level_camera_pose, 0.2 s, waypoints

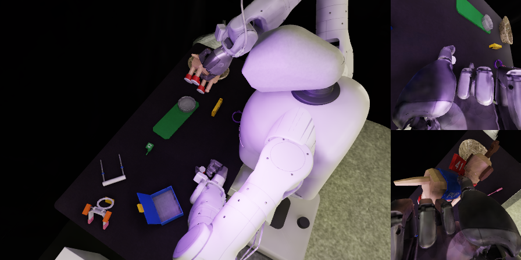R 46 707 722, -45 60 66, 60 -34 73, 58, tips -55 -62 202, -55 -135 202, -26 -77 96, -5 -81 91, 14 -87 80. L 44 971 402, -48 35 81, 87 8 48, 60, tips -49 61 200, -48 131 199, -22 72 103, -2 75 100, 16 82 87. Camera 1045, 0 86 51, 100 0 0
R512677431455560566560466573058t500500500i500500500m500500500r500500500l500500500 L511743350452535581587508548060t500500500i500500500m500500500r500500500l500500500

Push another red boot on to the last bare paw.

R512677431455561566560465572041 L512751342451549572582500557062t500501500i501498500
